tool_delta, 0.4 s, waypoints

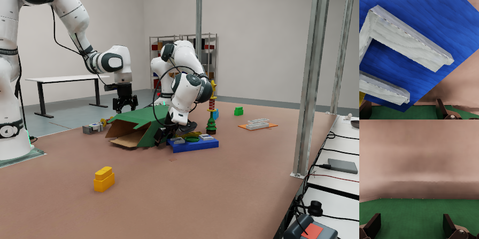R -275 299 1284, 4 100 -2, 59 -1 81, 89. L -82 391 1130, -39 87 29, -59 0 -81, 89. Camera 397, 0 24 97, 100 0 0

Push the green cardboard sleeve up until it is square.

R492491493501503500499 L497498500500499500500
